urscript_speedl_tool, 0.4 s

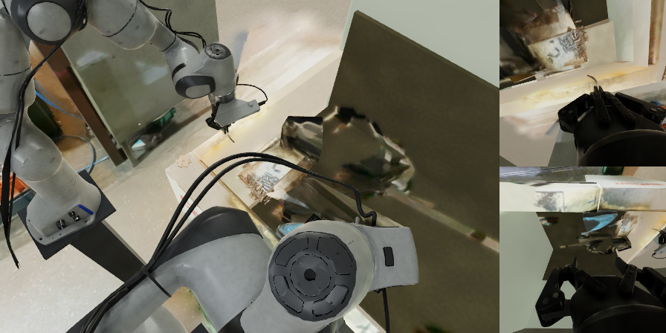R 172 572 187, 36 87 35, -69 0 72, 88. L -92 950 736, -1 100 0, -87 0 -49, 6. Camera 972, 0 85 52, 100 1 0

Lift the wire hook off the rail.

speedl(in_tool([0.000, 0.000, 0.000, 0.00, 0.00, 0.00]), a=5) # right
rq_move(0) # right
speedl(in_tool([0.002, -0.001, -0.116, 0.00, 0.00, 0.00]), a=5) # left
rq_move(254) # left
